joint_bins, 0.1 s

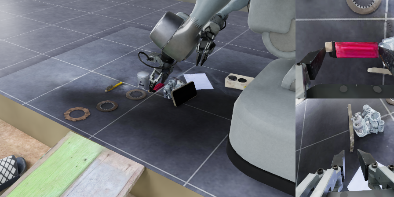R joints -31 38 -39 66 35 3 -62, 347 -197 130, -11 74 -66, 94 -14 -32, 24. L joints 34 -62 42 -91 -98 22 -67, 412 60 100, 34 0 -94, -1 -100 0, 85. Camera -247 1051 734, 50 -71 -50, -82 -58 0

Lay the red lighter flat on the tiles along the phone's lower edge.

128 128 128 128 128 128 128 61 130 125 131 125 129 127 124 111
